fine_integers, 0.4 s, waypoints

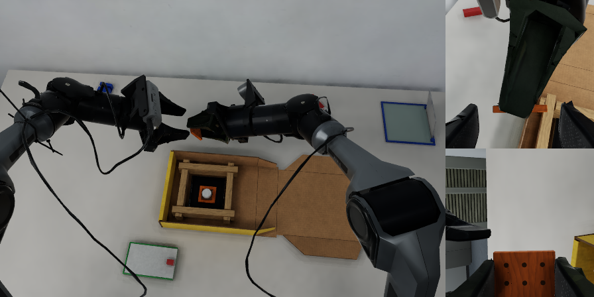R 405 42 150, 11 88 -45, 5 -46 -89, 37. L 397 78 175, 17 -83 -53, -97 -24 6, 52. Camera 14 -31 821, 45 3 -89, 6 -100 0
40515,4229,15012,-20433,185,-1451,3692,39680,7761,17498,18356,-13827,9598,5209

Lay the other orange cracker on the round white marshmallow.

30305,3062,10339,-23720,-538,1427,3364,34100,13487,16200,22752,-11397,6233,5244
